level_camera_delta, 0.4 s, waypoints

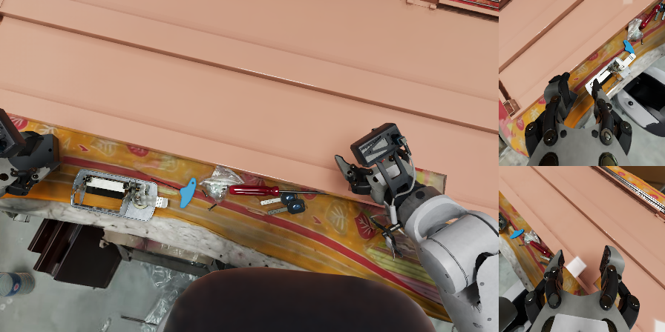R 184 719 206, -43 51 74, 85 -5 53, 70. L -351 718 194, 55 66 52, 60 12 -79, 37. Camera 903, 0 97 24, 100 0 0

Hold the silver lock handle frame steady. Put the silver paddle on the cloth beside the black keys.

R338532471507462498499 L531534485503537515499
